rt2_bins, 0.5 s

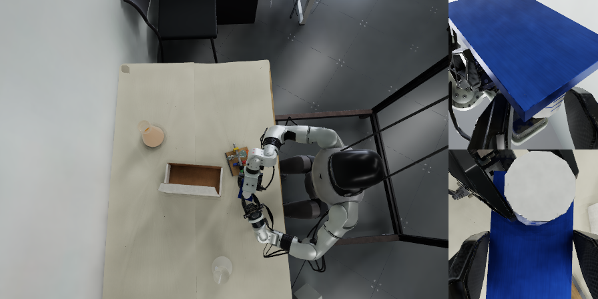R 312 -2 145, 16 54 -83, 95 -30 -1, 60. L 321 31 169, 29 -90 34, 95 31 -1, 34. Camera 417 89 1143, -2 -25 -97, -100 10 0

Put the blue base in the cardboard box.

0 128 128 128 128 128 128 119 128 129 129 128 127 127 114
